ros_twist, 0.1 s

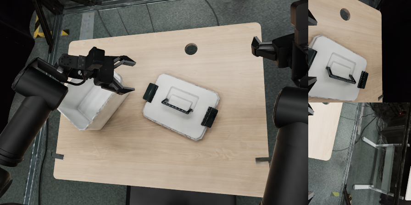R 461 -345 217, 78 18 -60, 24 -97 3, 107. L 373 65 152, 4 -73 -68, -100 -3 -3, 80. Camera 150 -199 811, 20 27 -94, 6 -96 -26

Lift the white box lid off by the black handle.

right_twist: {linear: {x: 0.000, y: 0.000, z: 0.000}, angular: {x: 0.00, y: 0.00, z: 0.00}}
right_gripper: {position: 0.107}
left_twist: {linear: {x: -0.053, y: -0.149, z: -0.025}, angular: {x: 0.05, y: 0.06, z: -0.72}}
left_gripper: {position: 0.079}
